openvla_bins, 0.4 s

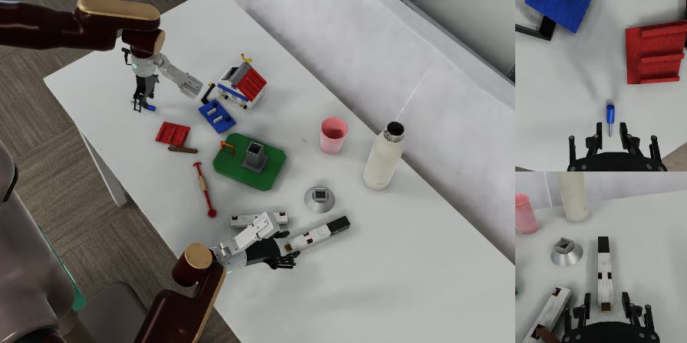R 69 167 1260, 80 -9 60, 42 79 -45, 47. L -288 -190 1452, -15 43 89, -38 81 -45, 26. Camera 1218, 0 -49 -87

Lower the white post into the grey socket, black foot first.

128 128 128 128 128 128 179 127 128 128 128 128 128 103
